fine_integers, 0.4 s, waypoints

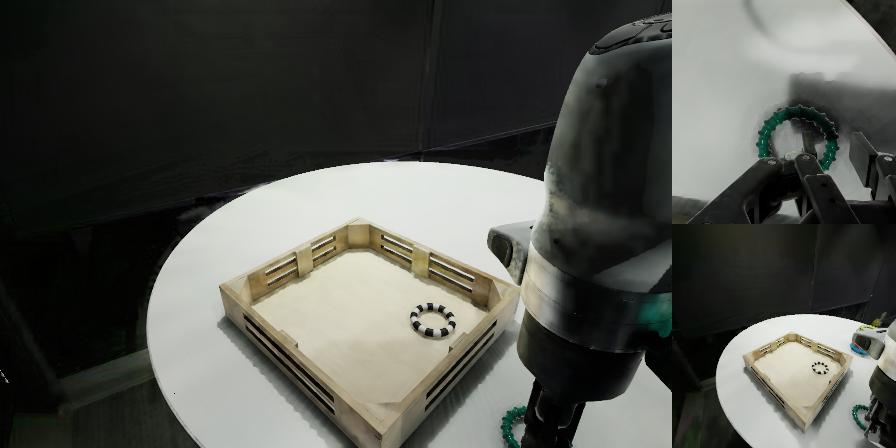R 366 300 23, -2 -2 -100, -39 92 -1, 32. Camera 281 549 376, 77 -42 -49, -50 -86 -4
36631,30003,2298,6230,-30580,278,3193

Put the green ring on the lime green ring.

36924,30341,1707,6121,-30768,15,3201
